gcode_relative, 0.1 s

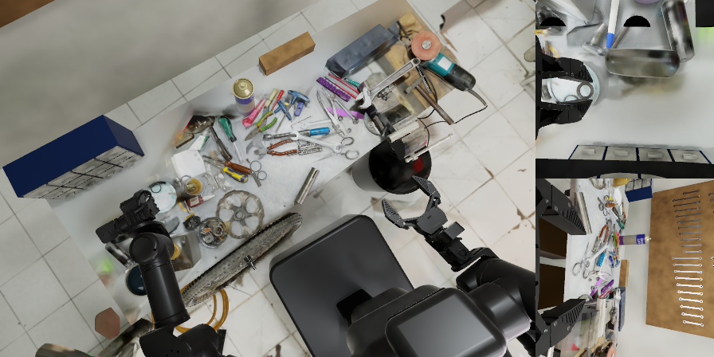R 268 -241 155, 95 13 -28, 15 -99 3, 108. L 609 470 56, 24 3 -97, 97 0 24, 33. Camera 397 134 1110, 8 -5 -100, -49 -87 0

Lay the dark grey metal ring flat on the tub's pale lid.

T2 G91 G1 X0.2 Y0.0 Z0.5 A0.0 B0.0 C0.0 S28.3
